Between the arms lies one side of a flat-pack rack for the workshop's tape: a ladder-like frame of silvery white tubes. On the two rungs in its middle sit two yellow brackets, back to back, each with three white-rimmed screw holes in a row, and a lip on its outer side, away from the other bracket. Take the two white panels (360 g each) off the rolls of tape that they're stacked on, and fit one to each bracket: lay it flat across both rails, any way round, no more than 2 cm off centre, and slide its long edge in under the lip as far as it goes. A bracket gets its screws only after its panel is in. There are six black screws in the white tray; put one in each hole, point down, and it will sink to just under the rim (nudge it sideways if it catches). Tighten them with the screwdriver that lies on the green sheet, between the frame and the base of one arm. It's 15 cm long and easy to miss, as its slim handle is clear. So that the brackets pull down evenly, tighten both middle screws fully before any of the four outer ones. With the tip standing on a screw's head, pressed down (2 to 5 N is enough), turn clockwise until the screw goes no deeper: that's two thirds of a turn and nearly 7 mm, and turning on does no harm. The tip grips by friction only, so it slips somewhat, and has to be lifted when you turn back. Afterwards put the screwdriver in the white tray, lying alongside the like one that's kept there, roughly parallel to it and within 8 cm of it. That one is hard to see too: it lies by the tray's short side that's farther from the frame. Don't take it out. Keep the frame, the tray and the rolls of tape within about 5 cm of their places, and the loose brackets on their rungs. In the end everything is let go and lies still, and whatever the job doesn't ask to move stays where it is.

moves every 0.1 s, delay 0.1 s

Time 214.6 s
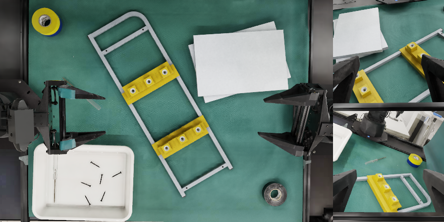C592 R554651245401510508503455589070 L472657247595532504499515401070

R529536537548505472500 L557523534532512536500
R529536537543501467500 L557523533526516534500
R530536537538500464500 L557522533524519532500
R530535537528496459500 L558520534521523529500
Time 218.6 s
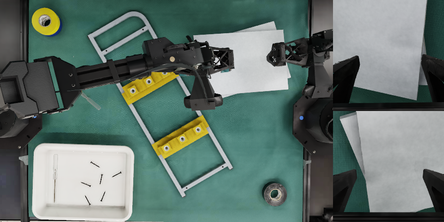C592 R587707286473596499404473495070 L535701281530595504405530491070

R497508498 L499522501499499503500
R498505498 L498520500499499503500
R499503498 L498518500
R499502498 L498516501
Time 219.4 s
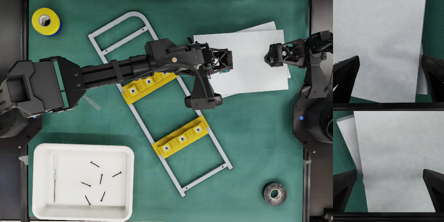C592 R587709285474596499404473495070 L535706281528596504405528490070

L500502500
hold
hold
hold
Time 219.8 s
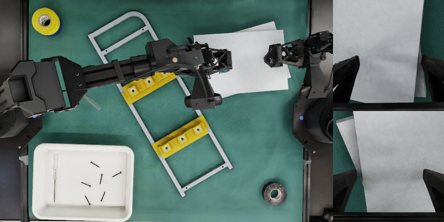C592 R587710285474596499404474494070 L534707281527596504404528490070

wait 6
R497500499 L503501500
R492499499500500501500 L508501500500501500500
R489500498 L512500501
R488499500 L513497500
R488498500 L512498500
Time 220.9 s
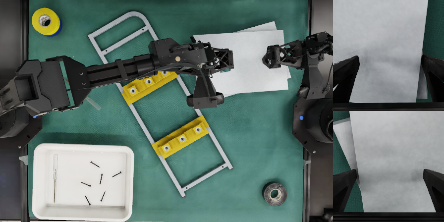C592 R586710285474597498404474494070 L535708282525597503404525490071

R488498500 L510497499501501497500
R489498500 L509497499501501496500
R489497500 L508497499501501496500
R489489501 L507488498501501496500
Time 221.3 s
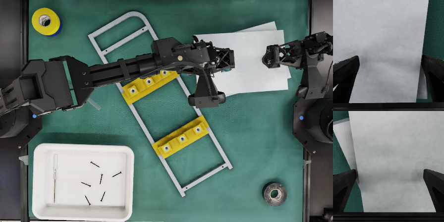C592 R586710285475597499403475495071 L535708282524597503403524490071

R490482501 L507479496501501496500
R487470503 L504467496501500496500
R484460505502499502500 L503454496502500496500
R471467508502496502500 L493452497502498495500
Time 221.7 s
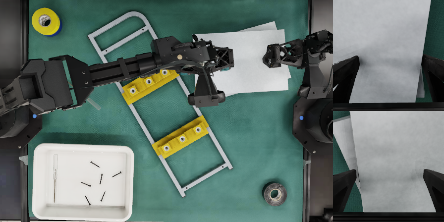C592 R584703284475597497403475495071 L534707282521598503403522488071

R459476511502495502500 L485454497502497494500
R459484510502495503500 L486463498502498493500
R456488509501495503500 L484469498502497493500
R451490509501494504500 L481472497502496492500
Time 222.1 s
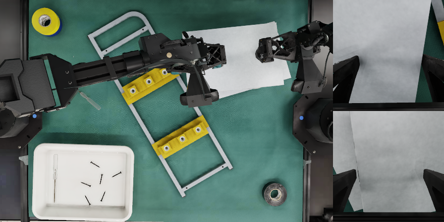C592 R576699287476597497403476491071 L526701283520598504403520484071

R449490509501494504500 L479473497502496492500
R447490508501493504500 L477474498502496492500
R445490507501493504500 L476477499502496493500
R446490505501493504500 L477479500502496493500
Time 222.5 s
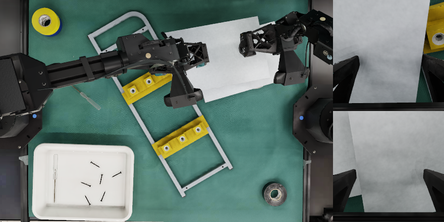C592 R562699292477597494404477484071 L513700283520598505405521477071

R445490504501493505500 L477480501502496493500
R443490503501493505500 L475482501502496493500
R444489502502493505500 L477483502503496493500
R443488500501493505500 L477485502503496494500
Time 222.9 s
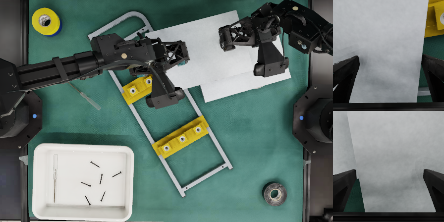C592 R551699296478597493405477479071 L502699283520598506406521472071

R441487499501493505500 L476485502503496494500
R442487496501493505500 L477486503503496494500
R441486495501492505500 L476488504502496494500
R439485494501491506500 L474488503502496494500
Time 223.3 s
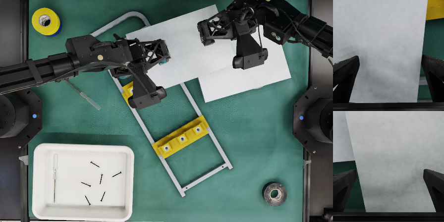C592 R538699300479597492406477473071 L490698283520598508408522466071

R441485492501492506500 L476489503502496494500
R440485490501491506500 L475490503503495495500
R438484490501491506500 L475491504503495495500
R439483488500491506500 L475492504503496495500
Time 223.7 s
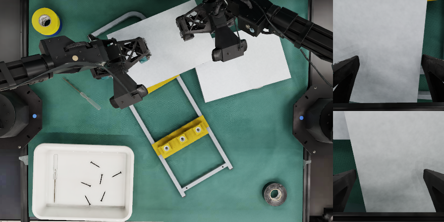C592 R524700304479597491408477468071 L478698283520597510411522460071

R439482486500491506500 L474493505502496495500
R437482484501491506500 L474493505502496496500
R439482482501491506500 L475494505502496496500
R440484480500490506500 L477498505503496496500
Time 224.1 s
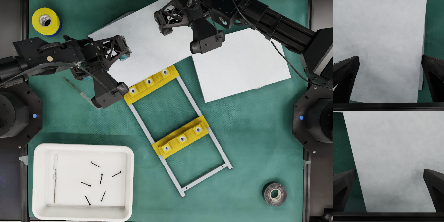C592 R509701309480597489410478462071 L465697284520597512415523453071

R444485478500490506500 L480501505503497497500
R449485475500491506500 L485501505502498497500
R458488473500493506500 L494506504502499497500
R465491471500494507500 L500509504502500497500
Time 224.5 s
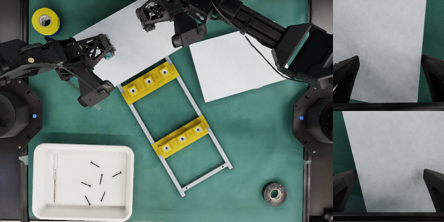C592 R500703311481597488412478458071 L457699285520597513417524450071

R469491470501494507500 L504510504502501497500
R468488469501494507500 L504510504502501498500
R469484468501494507500 L505508504
R469483467500494507500 L505509503
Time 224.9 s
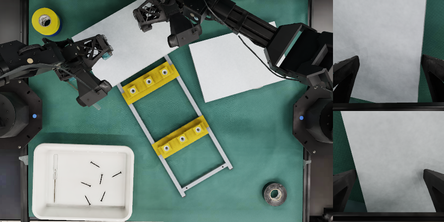C592 R499708312482598488412478458071 L456701285521597514418525449071

R470484466500494507500 L506509503
R470484466500494507500 L507510503
R470484466501494508500 L507509504
R471481466501494508500 L507506504
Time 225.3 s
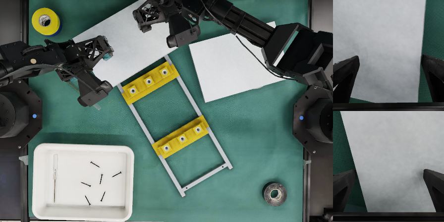C592 R499711312482598488412479458071 L456704285521597514418525449071

R471479465500494507500 L507503504
R471477464500493507500 L507501504502501498500
R472477464500493507500 L507501503502501498500
R471476465500493507500 L506501503
